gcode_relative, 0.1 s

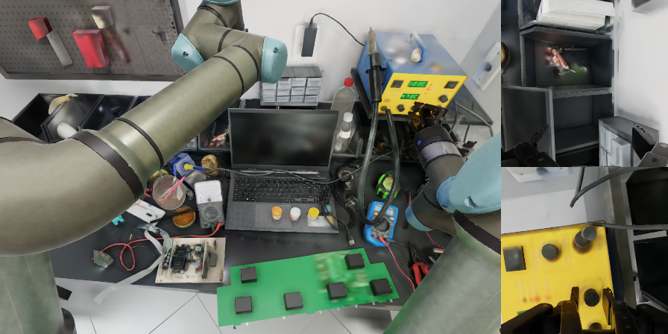R 704 -392 279, 100 -4 -6, -5 17 -98, 29. L 778 127 317, 42 -1 -91, 91 -2 42, 87. Camera 80 11 760, 62 8 -78, 9 -100 -3

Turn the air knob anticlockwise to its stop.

T1 G91 G1 X0.1 Y0.0 Z-1.1 A0.0 B0.0 C0.0 S15.8
